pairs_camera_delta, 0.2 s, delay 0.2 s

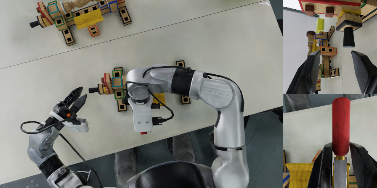R 2 65 716, 3 54 84, -99 10 -3, 20. L -182 1 737, 56 -73 39, 5 50 87, 41. Camera 834, 0 -17 -99

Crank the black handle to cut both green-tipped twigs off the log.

R: position x=+2 y=-1 z=+5 rotation rx=-0.5 ry=+0.3 rz=-0.2 grip=-20 | L: position x=+13 y=+1 z=+22 rotation rx=+0.2 ry=-0.1 rz=+0.5 grip=-1
